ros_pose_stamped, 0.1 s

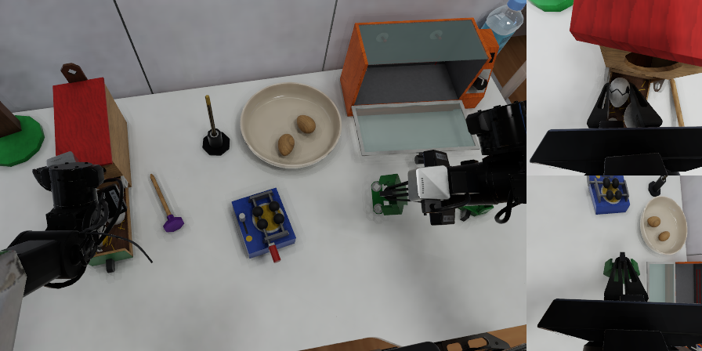R 285 -199 126, 32 64 -70, 94 -12 32, 8. L 408 307 32, 65 17 -74, 26 -97 0, 34. Camera 82 49 673, 44 -8 -89, -18 -98 0
right_pose: {position: {x: 0.2855, y: -0.1987, z: 0.1261}, orientation: {x: -0.653, y: -0.652, z: -0.367, w: 0.120}}
right_gripper: {position: 0.0079}
left_pose: {position: {x: 0.4084, y: 0.3068, z: 0.0317}, orientation: {x: -0.924, y: -0.122, z: -0.360, w: 0.046}}
left_gripper: {position: 0.0342}

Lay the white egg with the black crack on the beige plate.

right_pose: {position: {x: 0.2888, y: -0.2081, z: 0.1210}, orientation: {x: -0.677, y: -0.555, z: -0.443, w: 0.194}}
right_gripper: {position: 0.0000}
left_gripper: {position: 0.0270}
